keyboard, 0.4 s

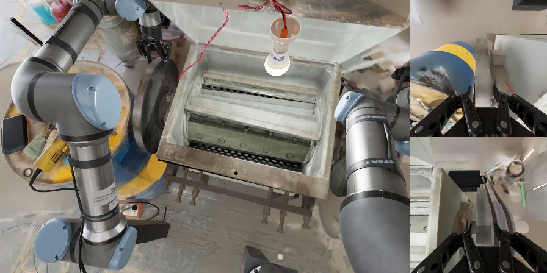R 480 797 339, 6 97 24, 97 0 -25, 57. L -296 824 612, -10 91 -40, 97 0 -25, 57. Camera 891, -11 94 33, 99 12 0

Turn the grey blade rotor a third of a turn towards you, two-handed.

R> d3 f4 w10 k3 j1 L> d2 f7 w8 k3 j1
